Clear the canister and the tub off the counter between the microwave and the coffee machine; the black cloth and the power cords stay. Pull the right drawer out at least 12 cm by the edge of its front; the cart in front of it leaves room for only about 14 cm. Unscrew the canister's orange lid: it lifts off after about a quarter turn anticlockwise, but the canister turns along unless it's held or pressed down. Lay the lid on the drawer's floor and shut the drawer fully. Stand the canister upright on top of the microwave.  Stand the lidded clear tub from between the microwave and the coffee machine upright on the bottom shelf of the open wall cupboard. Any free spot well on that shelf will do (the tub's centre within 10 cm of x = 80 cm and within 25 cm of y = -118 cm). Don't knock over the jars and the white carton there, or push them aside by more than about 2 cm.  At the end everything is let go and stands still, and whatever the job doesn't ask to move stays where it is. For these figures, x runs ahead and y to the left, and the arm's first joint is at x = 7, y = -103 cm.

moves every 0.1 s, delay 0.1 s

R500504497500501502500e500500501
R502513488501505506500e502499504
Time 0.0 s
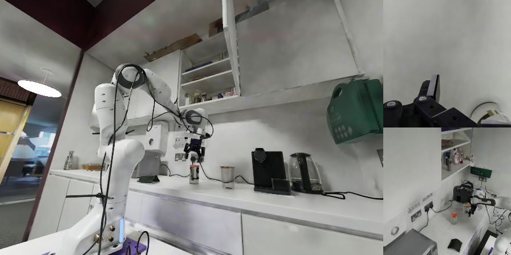C485 R502499473483597515417478551087e422410389

R503527474503511513500e504499508
R503541459507518520500e506498512
R501551446511523525500e509498515
R500556439516529528500e513498516
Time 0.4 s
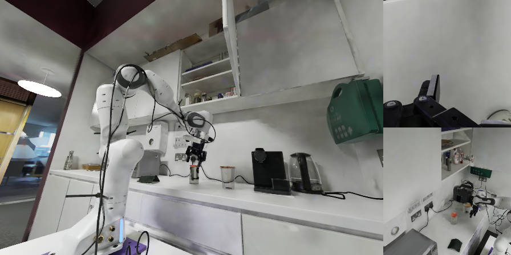C485 R503509463471593522430464562087e424410392

R498555437521535529500e518499515
R498551438524540527500e522500512
R500546440527543523500e525501509
R502539443528546518500e526502504
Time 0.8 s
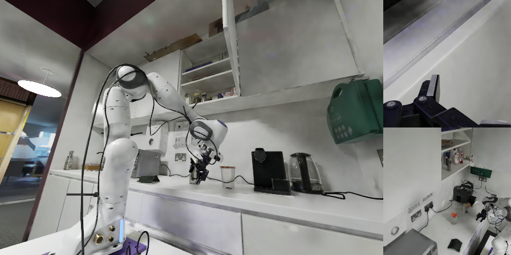C485 R504525443462575555473435571087e429410395

R504533446527546513500e525503500
R506527449524545509500e523504496
R506521455520540505500e519504493
R506515464516533503500e515503493
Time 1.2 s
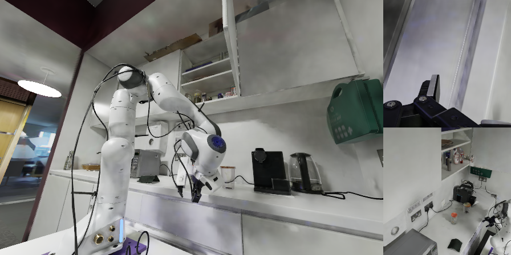C485 R506536426488555583513418556087e436410395

R504508477511523501500e510502494
R503502490507513500500e505501497
R502498499505506499500
R501496503503502498500
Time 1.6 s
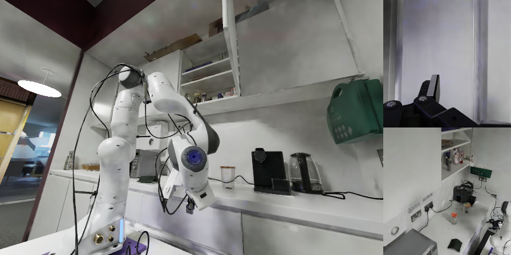C485 R506538419504549587525415546087e439411394

R500496503503501498500
R500497503503501498500
R500497503503501498500
R500498502
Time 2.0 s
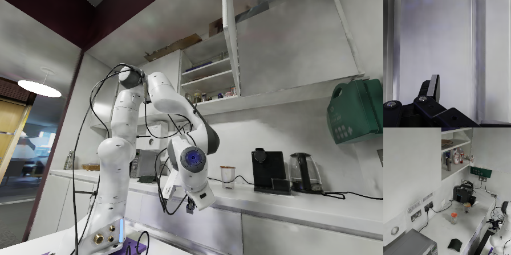C485 R507538420504547588524414545087e439411394

R499499501
hold
hold
hold
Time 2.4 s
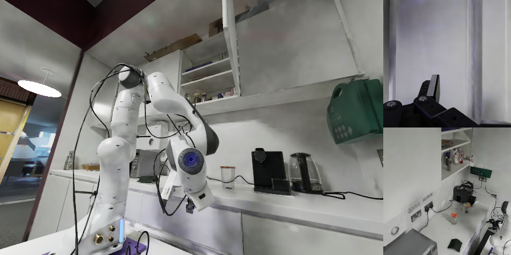C485 R507538420505546589524413544087e439411394

hold
hold
R505507501502500499500
R511515503504500498500
R518527505506500497500
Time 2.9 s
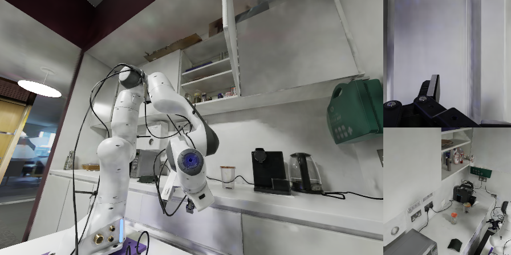C485 R507538421507544590523412541087e443412395

R524538505508499496500
R523538503506498497500
R524542503506497497500
R524540503506497497500
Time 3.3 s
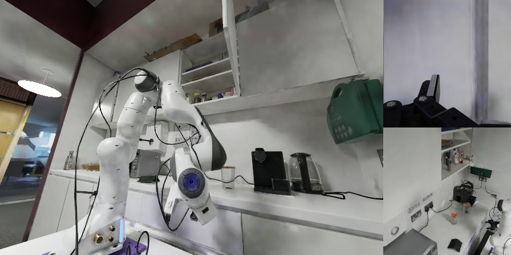C485 R513546424510536593519408534087e459418398

R523535503507497497500
R517527501505498498500
R515522501503498499500
R514517503502498499500
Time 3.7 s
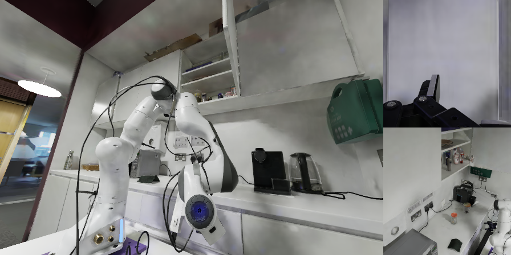C485 R517555425510530595516405528087e474427400

R514512504502498499500
R512509504
R510508504501499499500
R508507505
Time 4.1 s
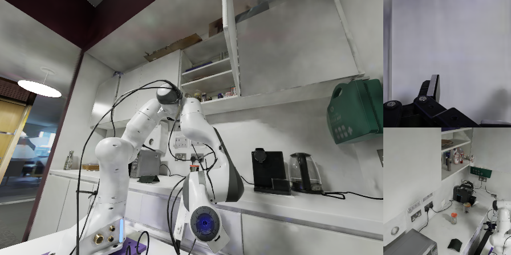C485 R521558427510528595515405526087e479432400

R507506506
R507505506
R507505506
R506503504
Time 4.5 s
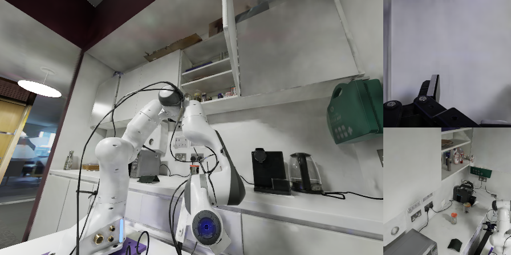C485 R522560429510527596514404526087e480433401

R504503502
R503502501
R502501500
R502501500
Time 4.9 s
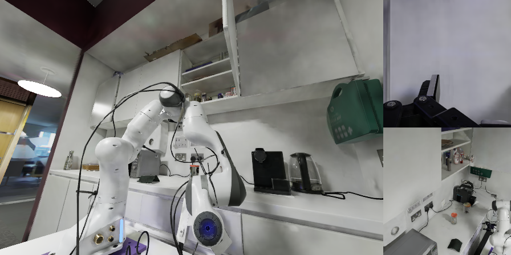C485 R523560429510527596514404525087e481434401

R502501500
R502501500
hold
hold
hold
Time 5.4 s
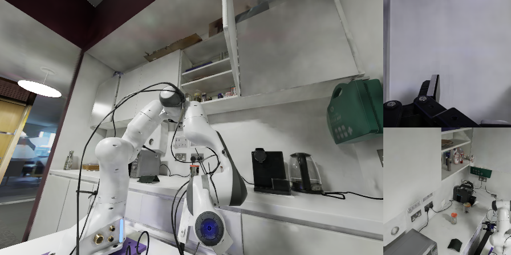C485 R523560429510527596514404526087e481434401

hold
hold
hold
hold
hold
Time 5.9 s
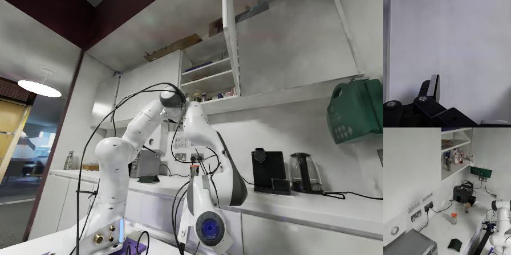C485 R523560430510527596514404526087e481434402

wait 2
R502500503
R504500507
R506501511
R508501514
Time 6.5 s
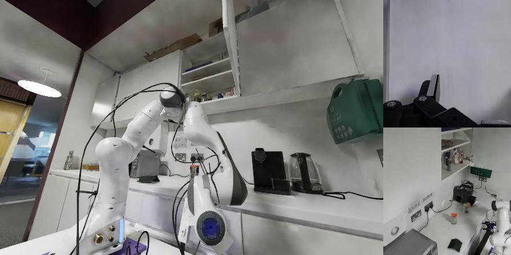C485 R523560431509528596514405526087e481434402

R509503515
R511504515
R511505515
R513504517
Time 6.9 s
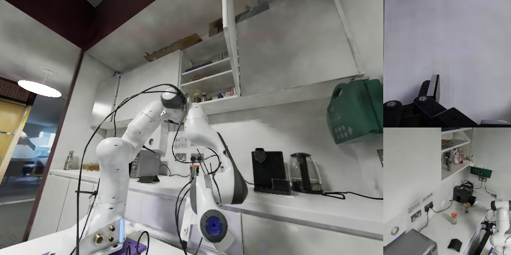C485 R525561434508528596514405526087e481434404

R511503514
R509501510
R507505506
R507509504
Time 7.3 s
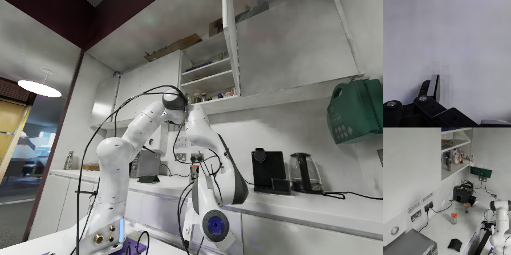C485 R526562436507528596514405527087e482435405

R506513502
R505516501
R503518498
R502520495
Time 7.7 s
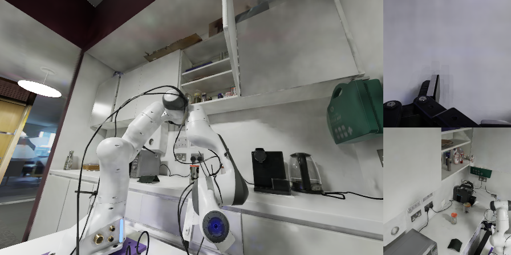C485 R526562436507527596514404526088e483436405

R500523492
R498525488
R496525483
R494526479498502499500
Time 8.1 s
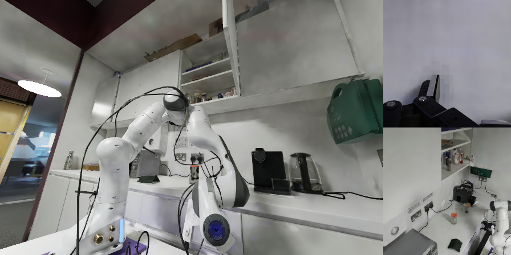C485 R526562436507525597515404524088e484437405

R491526474498502499500
R489526470497502499500
R486526466496502499500
R485526463495501499500
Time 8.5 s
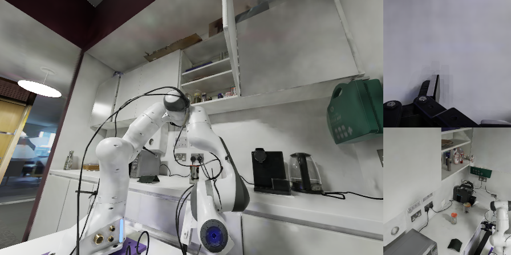C485 R524562434508522597514403521088e485438403

R483526460494501500500
R483526459494501500500
R482526458494502500500
R482526458494502500500
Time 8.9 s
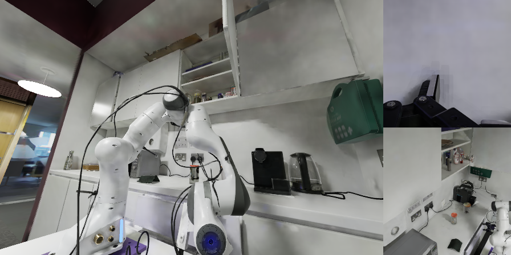C485 R521562427507522597514403521088e485438400

R483526458494502500500
R483526459494502500500
R483526459494502500500
R483526459494502500500
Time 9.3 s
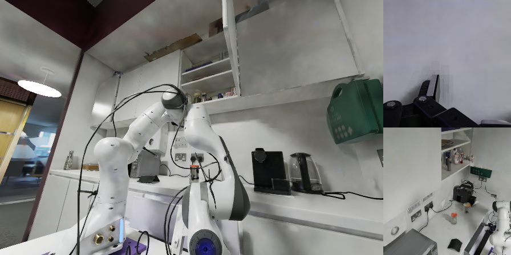C485 R517562420507522597514403521088e485439397

R483526460495502500500
R483526460495502500500
R483526460495502499500
R483526460494501499500
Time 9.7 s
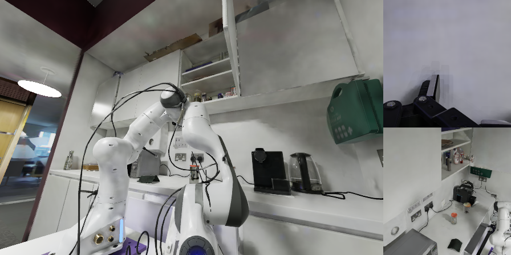C485 R513562413509522597514403521088e485440393

R487521467494500500500
R491516474494500500500
R497506486495500500500
R502495495495500499500
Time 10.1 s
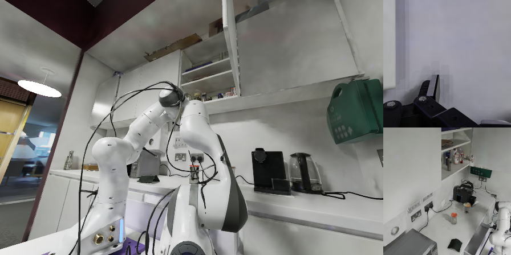C485 R510562408509523597515404522088e485439391

R503482497495500499500
R503470497495500500500
R500449497491500503500
R496433498487500505500
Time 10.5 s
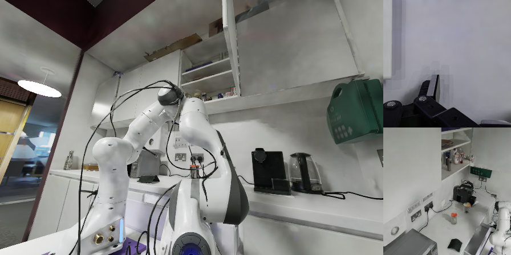C485 R511557405508527596516405526087e479434393

R494420499483501506500
R493412502482502507500
R492432506488503503500
R492441508491504501500
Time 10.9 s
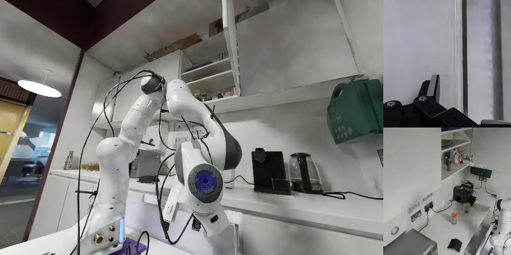C485 R512537402502544590524413542087e457418394

R490453507492503501500
R490471506493502502500
R493482506496502500500
R494492506497501499500
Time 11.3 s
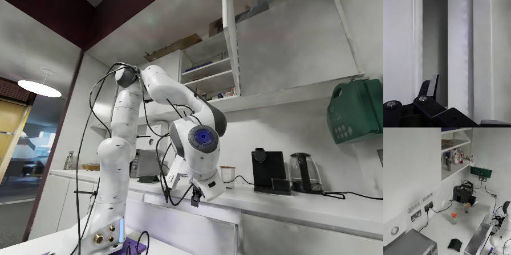C485 R511526403503549587526415546087e437411391

R494499504
R495502503
R496502502
R497500502
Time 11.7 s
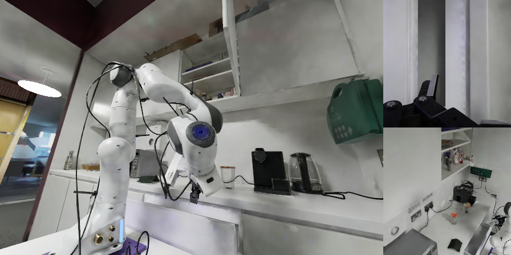C485 R510526404503550587526416547087e432410390

R498499502
R499498501
hold
hold
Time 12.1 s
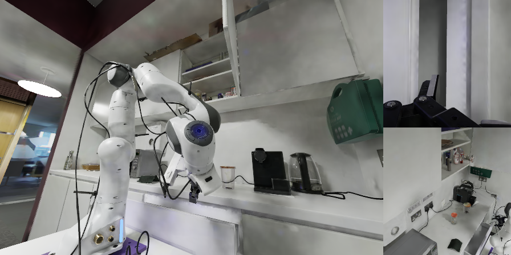C485 R509525404504551586526416548087e430410389

hold
hold
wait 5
R501501500e504500501
R502501502499499502500e505500502
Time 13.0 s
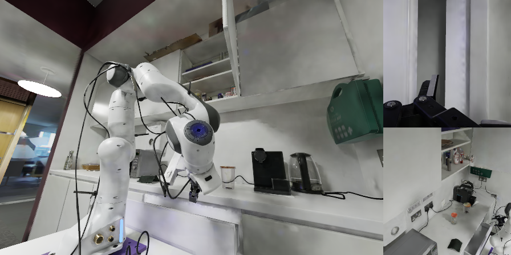C485 R509525404504551586525416548087e430410389

R504501505497497505500e507500503
R507500508495495507500e510500505
R511499512492493509500e512500507
R516498517489491511500e515500510
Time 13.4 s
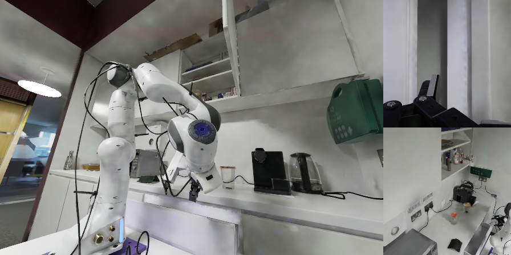C485 R509525406499553585529419551087e430410390

R519498522486490513500e518501512
R521497527484489514500e521501514
R523497531481489515500e523501516
R525495536479489514500e524502518
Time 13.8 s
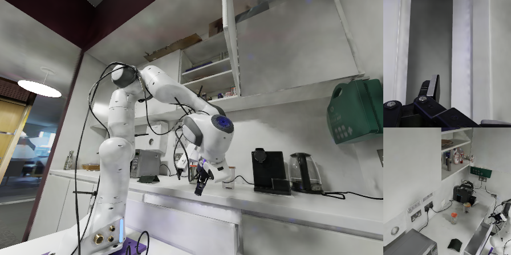C485 R514523414483564575533432565087e433410394

R526494541477490513500e524502521
R527492547475490512500e523503523
R526491553474491510500e523503524
R526489560473493507500e522504525
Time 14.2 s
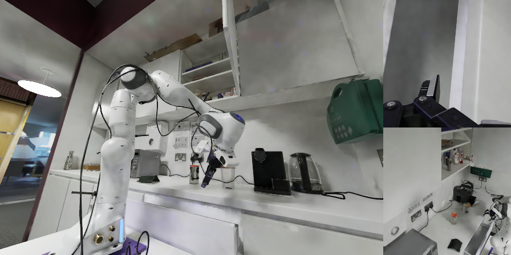C485 R520520428468577555532454583087e436410399

R524487567473494504500e520504527
R521485573474495501500e518505528
R517482578475496499500e516505529
R512481582476497496500e515505530
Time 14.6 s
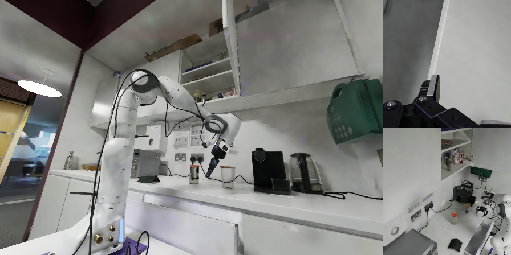C485 R525514450465588531528479594087e439411406

R507480586478499494500e513506531
R502479589480500491500e510506531
R496478590483500490500e508506531
R490477589486501489500e506506530
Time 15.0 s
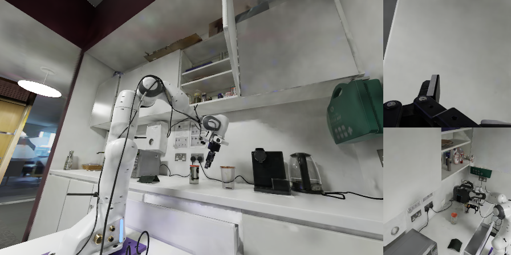C485 R524506477474596511526496596087e439412413

R486477586488502488500e505506529
R482478582491502488500e504506528
R478479577493502489500e503506526
R476481570495502490500e502506524
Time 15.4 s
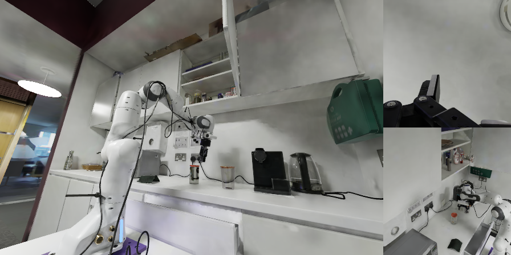C485 R517497502488599502528501596087e438412419

R476483563496503491500e502506522
R477486554497502492500e502506520
R480490545498502494500e502505518
R485494535499501496500e503505515
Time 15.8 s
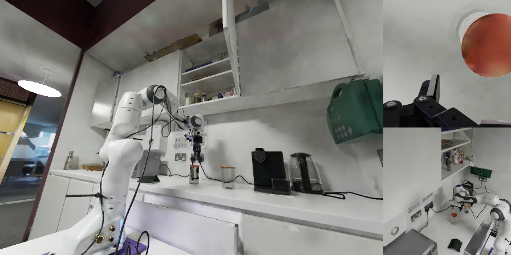C485 R509490519498600501531500595087e437413423

R491499524e504505513
R496503514e505504511
R500506508
R501507505
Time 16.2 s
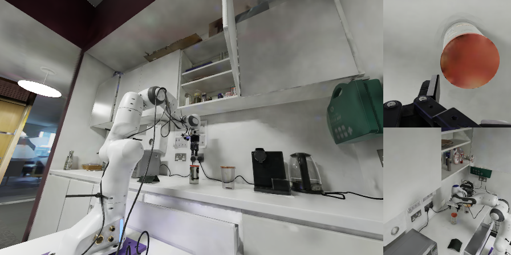C485 R506488524500600502532498595087e437413425

R500507504
R500507504
R500507504
R499506504
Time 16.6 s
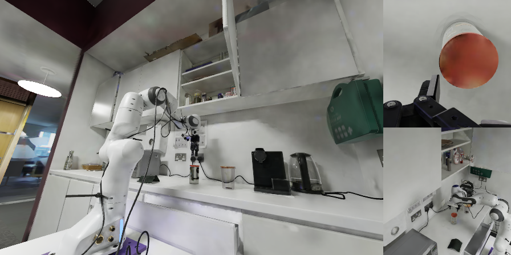C485 R507489525500600501532499595087e437414425

R499504502
hold
hold
R499498497
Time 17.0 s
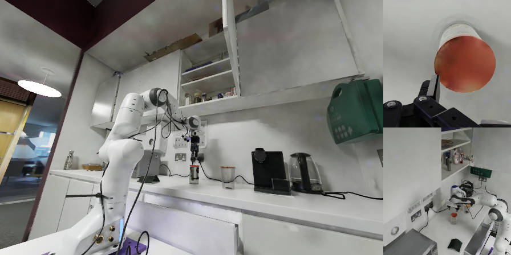C485 R507491526500600501531499595087e438414427

R498498497
R498499497
R498499497
R499499498
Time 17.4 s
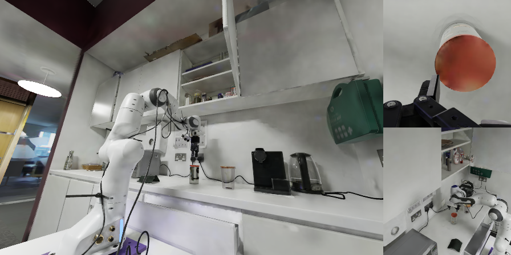C485 R507490526500600500532500595087e438414427

hold
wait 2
R501510494
R502520490
R503529488
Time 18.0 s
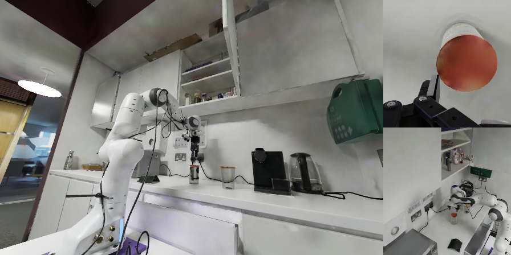C485 R507491525499600499532501595087e438414427

R503533489
R503526493
R502523497502499498500
R502520499503499498500
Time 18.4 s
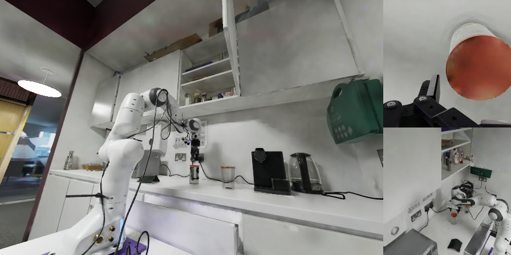C485 R507499522498600497533503594087e438414427

R502516500503499498500
R502513501503499498500
R502511501503499498500
R502510501503499498500
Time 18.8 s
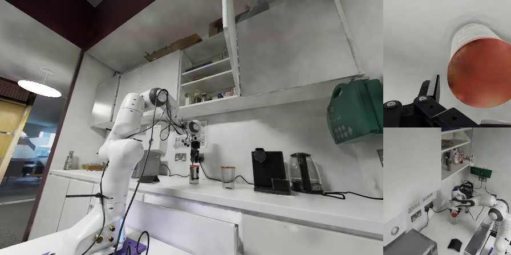C485 R507502522498600498533503594087e438414427

R502510501502499498500
R502510501502499499500
R502510502502499499500
R503511502503499499500
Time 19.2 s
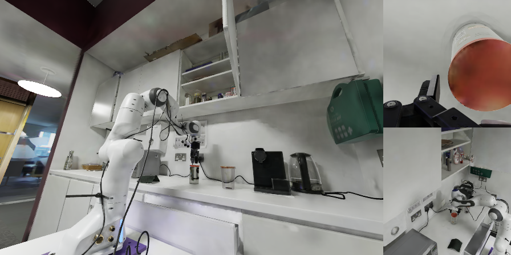C485 R507503521498600497533503594087e438414427

R503512503503499498500
R503512503503499498500
R503513503503499499500
R503513503502499499500
